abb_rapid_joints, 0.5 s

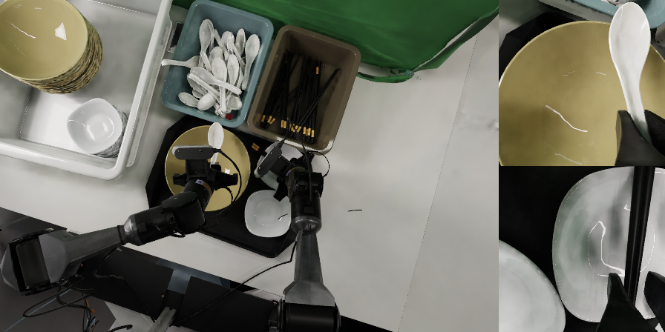R joints 13 108 -73 5 48 -55, 380 -197 46, 14 8 -99, 94 -33 11, 27. L joints -53 109 -93 26 65 -85, 330 -9 144, 45 2 -89, 28 -95 12, 13. Camera 301 -111 966, 7 2 -100, 30 -95 0
T_ROB_R: MoveAbsJ [12.6,108.3,-72.7,4.8,48.3,-54.9], vmax, fine, tool0;
T_ROB_R: g_MoveTo 27.2;
T_ROB_L: MoveAbsJ [-53.4,109.0,-93.1,25.6,64.9,-85.2], vmax, fine, tool0;
T_ROB_L: g_MoveTo 12.9;

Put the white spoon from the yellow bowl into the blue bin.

T_ROB_R: MoveAbsJ [14.0,104.7,-73.4,3.1,51.7,-52.3], vmax, fine, tool0;
T_ROB_R: g_MoveTo 28.0;
T_ROB_L: MoveAbsJ [-45.6,113.8,-102.5,24.6,63.4,-69.2], vmax, fine, tool0;
T_ROB_L: g_MoveTo 9.0;
